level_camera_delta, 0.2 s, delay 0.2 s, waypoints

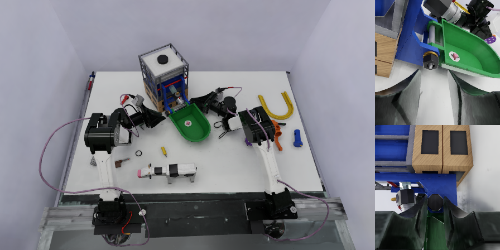R 52 922 701, -82 -1 57, 0 100 1, 22. L -108 908 601, 85 0 52, 46 -46 -76, 40. Camera 981, 2 86 52, 100 -2 0

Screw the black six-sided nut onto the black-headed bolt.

R500500500500501500478 L496508504460501477499
